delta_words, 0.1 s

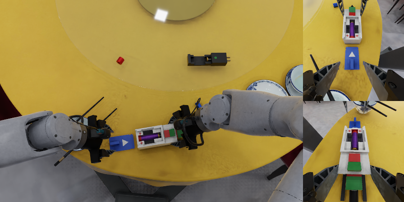R 67 909 184, -58 81 -9, -16 0 99, 62. L -132 889 155, 50 87 7, 15 0 -99, 60. Camera 940, 0 95 31, 100 0 0

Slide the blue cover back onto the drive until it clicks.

R tipaway 0 close 12 L down 8 tipaway 0 close 35
